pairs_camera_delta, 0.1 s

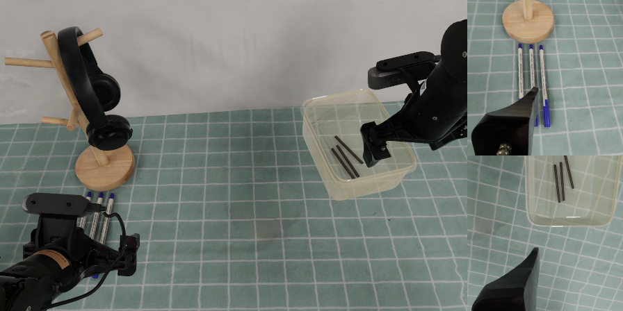R 249 -10 575, -1 46 89, 96 -23 13, 99. L -201 127 590, 12 -8 99, 99 6 -11, 99. Camera 641, -4 -60 -80

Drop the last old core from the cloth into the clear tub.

R: position x=+1 y=+8 z=-1 rotation rx=-0.8 ry=+0.2 rz=-0.2 grip=+1 | L: position x=+0 y=+0 z=+0 rotation rx=+0.0 ry=+0.0 rz=-0.1 grip=+1
